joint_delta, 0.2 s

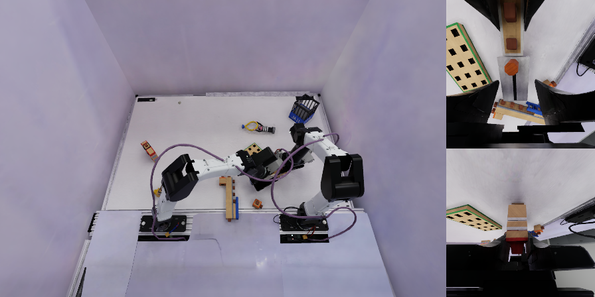R joints 4 91 59 -64 -14 72, 223 -217 73, -12 23 -97, -93 -37 3, 31. L joints -66 115 88 -35 1 0, 182 -118 65, 17 -44 -88, -92 -38 2, 82. Camera -178 27 953, 51 1 -86, 0 -100 -2

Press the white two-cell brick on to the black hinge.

R498505502502500497469 L501459539445501500501
